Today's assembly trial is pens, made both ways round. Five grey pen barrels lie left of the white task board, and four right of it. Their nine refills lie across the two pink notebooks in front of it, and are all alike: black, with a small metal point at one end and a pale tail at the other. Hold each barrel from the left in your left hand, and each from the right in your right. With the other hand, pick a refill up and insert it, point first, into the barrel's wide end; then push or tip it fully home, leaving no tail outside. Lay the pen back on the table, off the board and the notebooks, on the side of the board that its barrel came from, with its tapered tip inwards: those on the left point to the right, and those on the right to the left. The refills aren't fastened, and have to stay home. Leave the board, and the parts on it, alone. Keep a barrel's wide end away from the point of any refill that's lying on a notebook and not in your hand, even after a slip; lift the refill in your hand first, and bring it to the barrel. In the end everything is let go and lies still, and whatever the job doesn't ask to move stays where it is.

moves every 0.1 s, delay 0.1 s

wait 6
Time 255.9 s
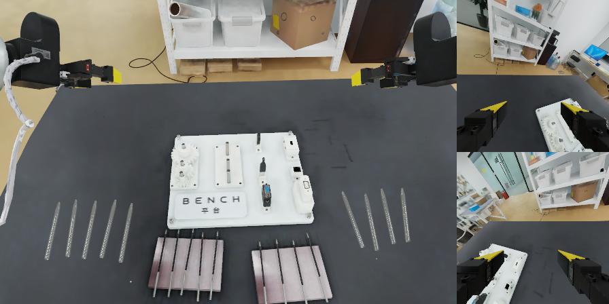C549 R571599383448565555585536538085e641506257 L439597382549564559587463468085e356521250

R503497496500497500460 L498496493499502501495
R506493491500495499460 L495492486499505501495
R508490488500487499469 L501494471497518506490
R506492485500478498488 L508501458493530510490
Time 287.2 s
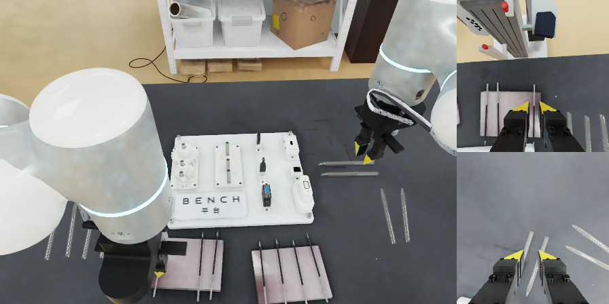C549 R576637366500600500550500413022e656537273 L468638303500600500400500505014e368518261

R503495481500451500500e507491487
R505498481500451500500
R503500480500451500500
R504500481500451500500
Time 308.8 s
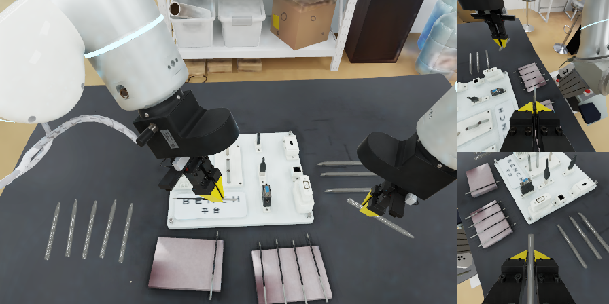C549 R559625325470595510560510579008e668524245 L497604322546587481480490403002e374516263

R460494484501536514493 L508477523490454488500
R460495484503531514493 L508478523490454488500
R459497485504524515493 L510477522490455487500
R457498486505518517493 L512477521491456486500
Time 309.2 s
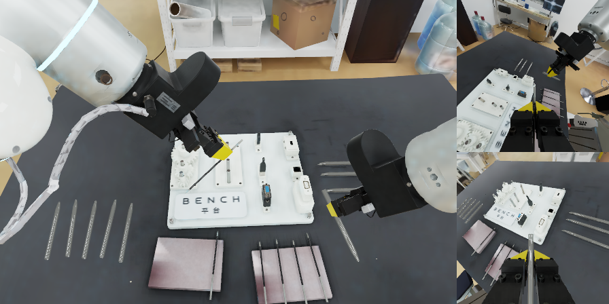C549 R540619320459585533587525543008e668527249 L501593336565575511545473415002e371514258

R455497489506510520493 L515479518494459484500
R450493493509503522493 L518483516496461483500
R451492497509499519493 L521506502497472487500
R452490499508498517493e501566537 L524523490499482493500
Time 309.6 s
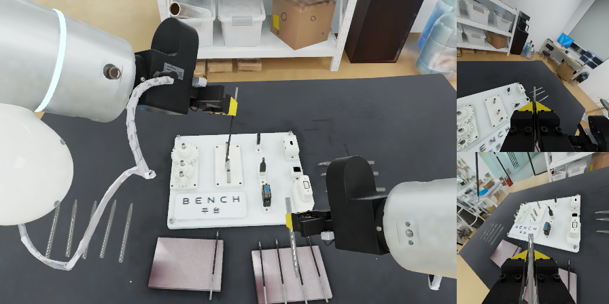C549 R521617315441567546581544540008e669542260 L505584346566559546575453454002e378511260

R464491500505499511493 L519529486498492498500
R475495500502499505493 L514525485
R488496501 L505511494
R494496499e500510503 L503504498
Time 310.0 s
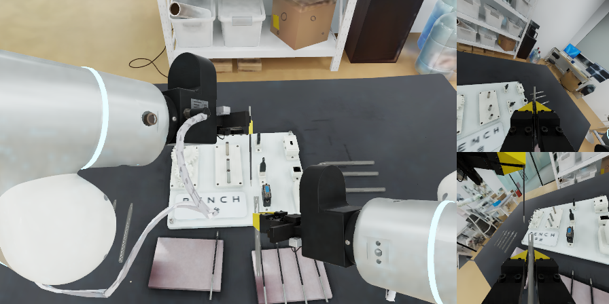C549 R511615315435559548576549542008e669555268 L510592342564559550577451460002e388510266

R498497500e502507500 L502499499
R499498498 L502498500
R500498499 L501498500
R500498499
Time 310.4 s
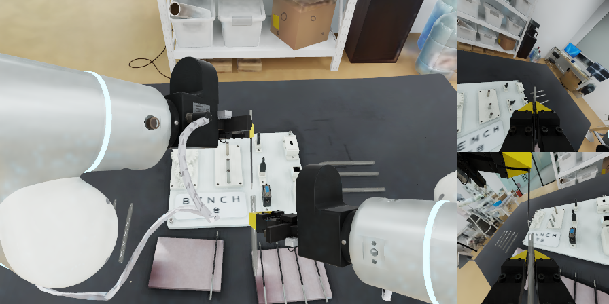C549 R510615315435559548576549542008e669557269 L510593341564559550577451460003e389510266

hold
hold
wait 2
L500503498
L501506496
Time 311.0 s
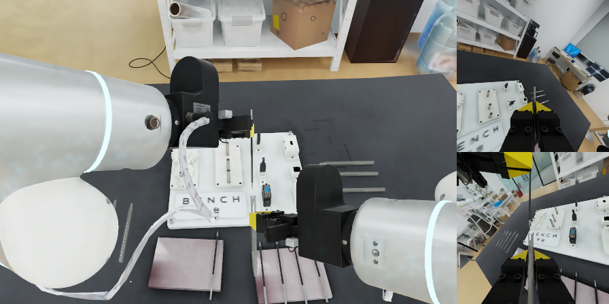C549 R510614315435558548576549542008e669557269 L510592342564558550577451460003e389510266

L501509493
L500510492
L499508494
L499507495
